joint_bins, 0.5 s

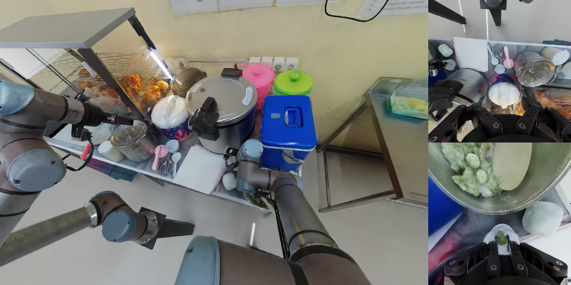R joints 93 -82 131 -150 -78 -43, 451 -96 65, 18 21 -96, -75 66 1, 21. L joints 73 -127 112 -103 -81 -16, 372 378 432, 50 2 -87, -3 100 0, 88. Camera 122 -164 847, 47 27 -84, 29 -95 -14

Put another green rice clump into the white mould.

129 135 128 122 128 129 80 128 128 128 128 128 128 255
